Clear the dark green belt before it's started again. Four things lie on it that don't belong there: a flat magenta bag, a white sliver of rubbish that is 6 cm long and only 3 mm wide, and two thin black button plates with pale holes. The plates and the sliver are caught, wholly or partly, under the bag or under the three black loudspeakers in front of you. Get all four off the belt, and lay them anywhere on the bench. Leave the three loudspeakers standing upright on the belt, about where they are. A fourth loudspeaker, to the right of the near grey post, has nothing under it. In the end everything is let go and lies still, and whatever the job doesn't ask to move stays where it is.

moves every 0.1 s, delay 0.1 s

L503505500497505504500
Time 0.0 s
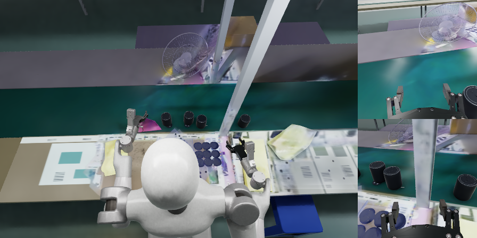C560 R571763369474526593596500527071e566742230 L431761416512525596599500488071e421758275

L506510500494510508500
L506512500492514512500
L508514500490516514500
L507515501490516515500
L508515501490517514500
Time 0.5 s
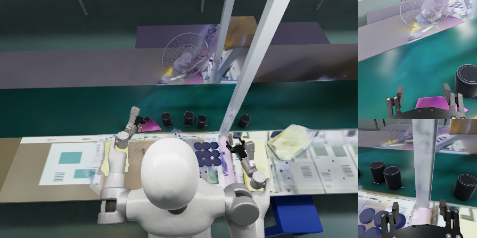C560 R571763369474526593596500527071e566742230 L435768415527541587593513466071e410754280

L508515501490517514500
L506514502490517515500
L507515501490517514500
L506514501490516514500
L507515501490516515500
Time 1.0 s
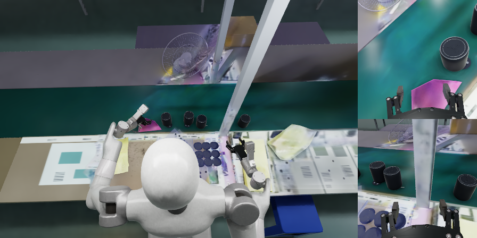C560 R571763369474526593596500527071e566742230 L440777414538564567572524435071e398743294

L507514502490517515500
L507513502490517514500
L506513503490516514500
L508514502490517514500
L509513502490517514500
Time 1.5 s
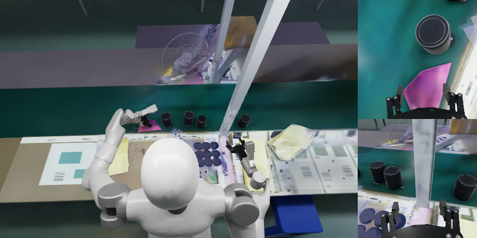C560 R571763369474526593596500527071e566742230 L444786414535584541542524413071e397731312

L508513502490517514500
L509513502490517513500
L507511502492514512500
L506509502493512511500
L505507501494509508500e520481520
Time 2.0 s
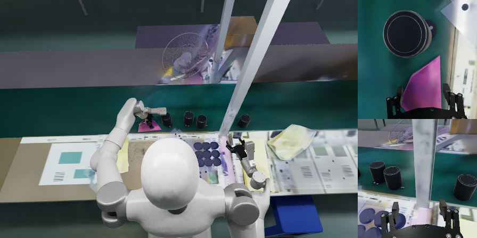C560 R571763369474526593596500527071e566742230 L447793414522596517510515402071e408722327

L504505501496506505500e515483515
L498502503499503504500
L499500501
hold
hold
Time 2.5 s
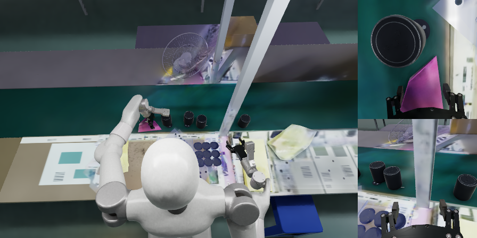C560 R571763369474526593596500527071e566742230 L449795414517598510502510401071e415717333

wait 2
L505504500
L509508499500498500500
L511517497
L510524496
L507523497
L503520498
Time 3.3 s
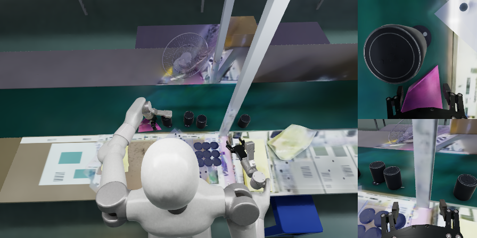C560 R571763369474526593596500527071e566742230 L452801413517598511504511401071e418719333

L500514499
L500510498e502498502
L497506501e502495503
L490503505
L487501503
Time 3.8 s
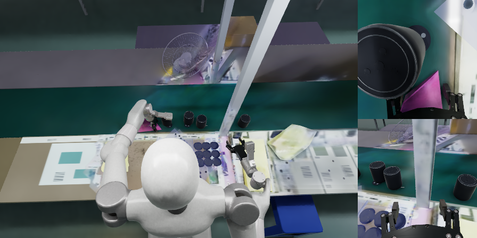C560 R571763369474526593596500527071e566742230 L452807413517598510504510401071e421719334

L486500500
L490500500
L498501499
hold
hold
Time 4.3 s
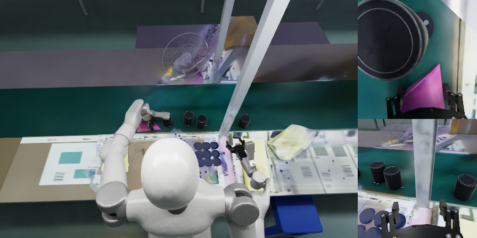C560 R571763369474526593596500527071e566742230 L448806414517598511504510401071e420718334

hold
L500500499500500500489
L500500499500500500489
L500501499500500500491
L500501499500500500494
L500501499500500500494
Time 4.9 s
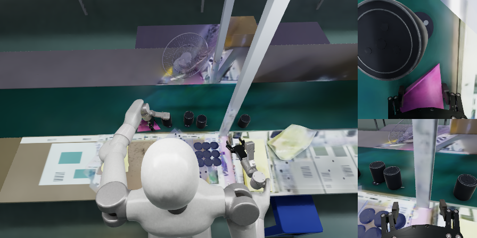C560 R571763369474526593596500527071e566742230 L448806414517598511504511401066e419718334

L500501500500500500494
L499498500500500500504
L499495501
L497485501
L495476503
L494476504
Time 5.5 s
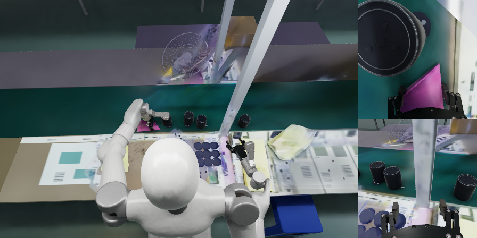C560 R571763369474526593596500527071e566742230 L447804413517598510504510401066e418718333

L496481504
L498489503
L500494503
L501497502
L501497502
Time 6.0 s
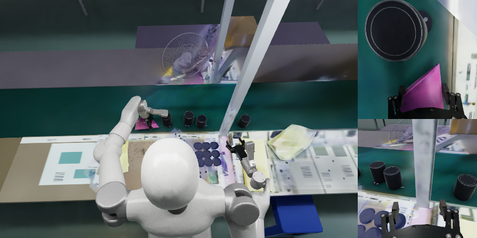C560 R571763369474526593596500527071e566742230 L446798414517598511504510401066e414716333

L500497501
hold
hold
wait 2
L492499485
L485497471
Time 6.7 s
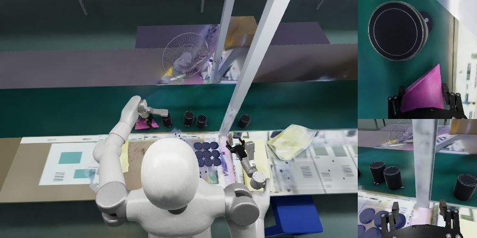C560 R571763369474526593596500527071e566742230 L446797414517598511504511401066e412716332

L478500452499500501500
L481499442
L487501437499501502500e450494461
L493503438e459490463
L496511453
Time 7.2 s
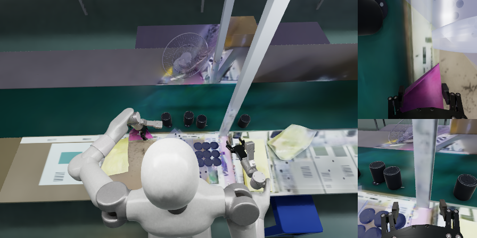C560 R571763369474526593596500527071e566742230 L438795389515598511505511401066e389716316

L497519468
L500523482
L500525490
L500516496
L499507497
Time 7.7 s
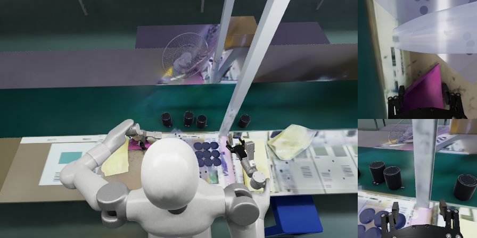C560 R571763369474526593596500527071e566742230 L437803378515598511504510401066e383717309

L499502499
L499502499
L499502499
L499502499
L499502499
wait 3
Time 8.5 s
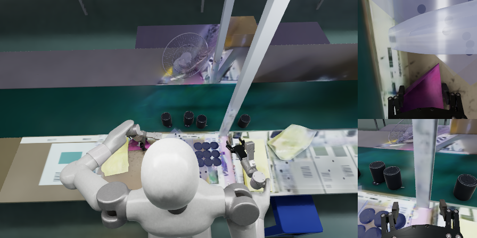C560 R571763369474526593596500527071e566742230 L437805378515598511503510401066e384718309

hold
R486505506497500499489 L500500500500500500514
R471510512494499498489 L500500500500500500506
R459509517493498498492 L500485500
R458510519493498498500 L501470501
R456509520493498498500 L506466509503494497500
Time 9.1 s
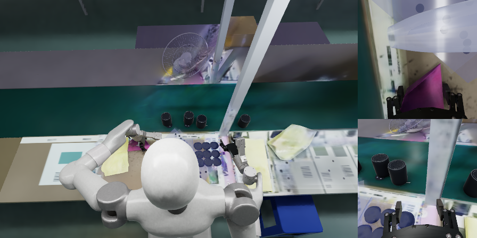C560 R560769373475536590596499527061e565745234 L436802377514598510504509401070e383717308

R456509520493498498500 L510472515505488493500
R455508520493498498500 L514480519507483490500
R456508520493498498500 L516484522507481488500
R456509521493498498500 L520488522507480488500
R456509521493498498500 L523489524507479488500
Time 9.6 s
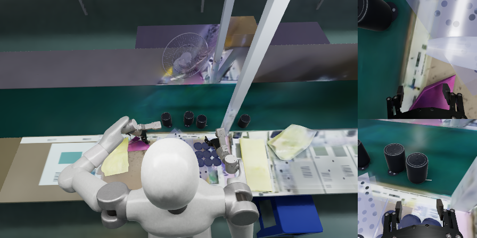C560 R539776382475550583595499530061e563753248 L442790387524594525532517407070e382719305

R455509521493498498500 L523493518507480487500
R455508521493498498500 L519496514507480487500
R455508521493498498500 L521500512506480487500
R456508521492499498500 L525499514506480487500e527536487
R457509520493499499500e479504542 L527499516506480487500e533537487
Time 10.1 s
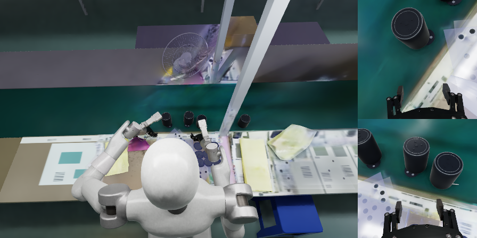C560 R518784391476564573595499532061e554759267 L451787397528583548568518429070e391735299

R457507520494498499500e481501540 L525498517507480487500
R469506516495498498500 L526499516506480487500
R475502513496499499500 L525500516506479487500
R487501507 L522500514505482488500
R493498503 L519501511504485489500
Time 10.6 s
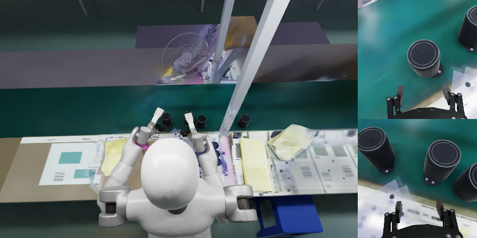C560 R503788398476572566594500534061e546760282 L462786407523570568592508461070e412752293

Re510500504 L513499509504489492500
Re512500505 L511500506502492494500e517505497
R503500501 L505500504501495497500e506501500
L503499501
L501498501
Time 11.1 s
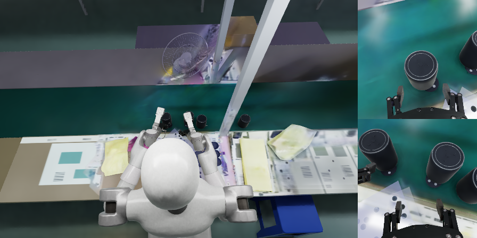C560 R502787398476572565594500534061e547759284 L467787410518565574597500476070e423756290

L501498501
L501498501
L501498501
hold
hold
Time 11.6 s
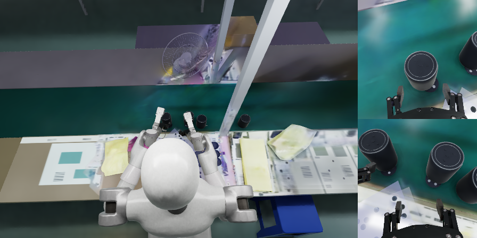C560 R502787398476572565594500534061e547759284 L467786410518564574597500476070e423756291

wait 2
L503509510
L504517520
L504517521
L504511519
L505506518
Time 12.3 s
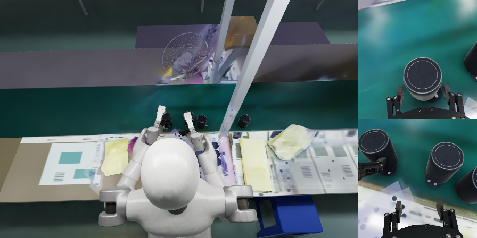C560 R502787398476572565594500534061e548759284 L469791417519564574597500476070e425755295

L504503517
L502501510
L499501503
hold
hold
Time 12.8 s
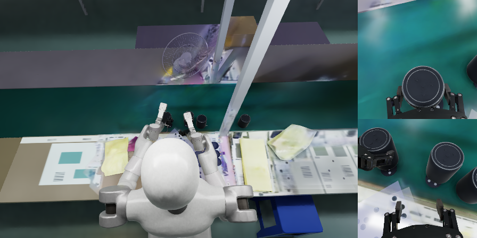C560 R502787398476572565594500534061e548759284 L470792422519564574597500476071e427753300

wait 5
L499501500500500500485
L500501500500500500485
L500501500500500500486
L500501500500500500486
L500501499499500500486
hold
hold
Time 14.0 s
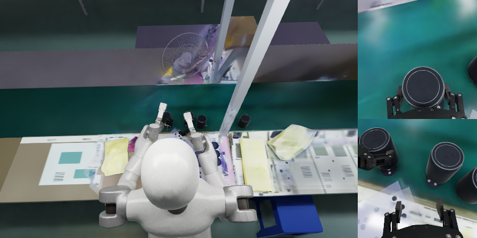C560 R502787398476572565594500534061e547759285 L470792422519564574597500476070e427753300

R486505510499498499500 L495486497
R472509519498497499500 L490471494
R457510530497495499500 L469470497502495500490
R450511536496494499500e479482554 L451480498503491500490
R451508535496494499500e482478554 L444492496501490500490
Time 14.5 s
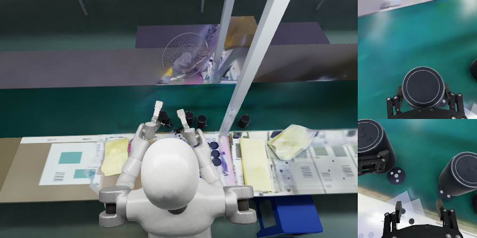C560 R490793406474575561592500539061e542756295 L461786420515565574598500480070e424753298

R460505533497495498500 L449493497501491499490
R469503524498496498500 L462494499502493499490
R474501517499497499500 L472494500502495500490
R485500508e498489516 L488494501
R493499502e503495509 L496494502
